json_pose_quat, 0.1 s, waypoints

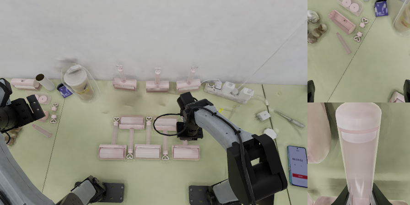R 222 -120 40, -18 6 -98, 0 -100 -6, 20. L 216 410 314, 36 30 -88, 51 -85 -8, 98. Camera 57 11 811, 39 1 -92, 3 -100 0
{"right": {"position": [0.222, -0.120, 0.040], "rotation": [0.032, -0.995, -0.003, 0.092], "gripper": 0.020}, "left": {"position": [0.216, 0.410, 0.314], "rotation": [0.102, -0.938, -0.251, -0.218], "gripper": 0.098}}

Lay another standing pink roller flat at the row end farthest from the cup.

{"right": {"position": [0.220, -0.113, 0.027], "rotation": [0.037, -0.995, -0.008, 0.093], "gripper": 0.000}, "left": {"position": [0.216, 0.409, 0.314]}}
